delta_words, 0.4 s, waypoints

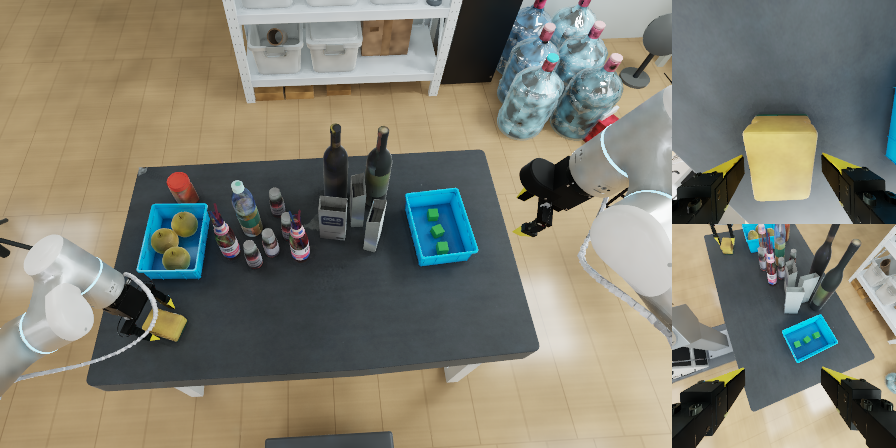R 397 797 480, -33 94 10, 29 0 96, 84. L -475 1163 362, 32 94 -9, 27 0 96, 81. Camera 1204, 0 87 50, 100 0 0

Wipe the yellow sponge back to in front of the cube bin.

R right 0 tipaway 0 open 1 L right 1 down 7 near 2 tipaway 0 close 69
